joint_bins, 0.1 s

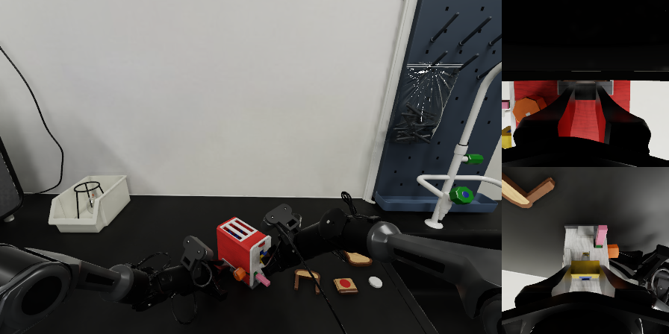R joints 21 113 -80 38 30 -53, 450 -69 103, 48 49 -73, -72 70 0, 35. L joints -18 128 -67 41 -36 -25, 489 59 27, 67 -66 -35, 70 71 0, 20. Camera -1 -16 531, 92 0 -39, 0 -100 0

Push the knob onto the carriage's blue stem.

128 129 126 127 128 129 0 128 128 128 128 128 128 0
